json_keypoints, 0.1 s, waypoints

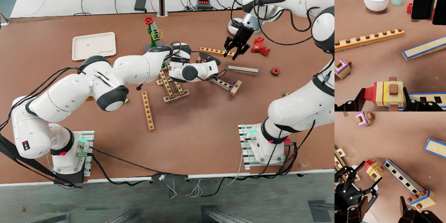R 422 -370 175, -41 39 -82, -10 -92 -39, 58. L 404 -279 75, 51 -50 -70, -63 -77 9, 64. Camera -257 11 1030, 39 -1 -92, -5 -100 -1
{"right": {"points": [471.2, -417.3, 273.9, 425.8, -334.5, 190.3, 417.9, -405.7, 160.2]}, "left": {"points": [342.9, -219.0, 159.1, 378.0, -311.1, 78.9, 430.8, -246.5, 71.5]}}

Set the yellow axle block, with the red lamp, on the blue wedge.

{"right": {"points": [458.9, -431.7, 273.0, 411.7, -356.5, 183.5, 419.0, -427.5, 153.4]}, "left": {"points": [343.2, -221.8, 153.1, 390.5, -299.3, 71.6, 418.0, -265.8, 67.3]}}
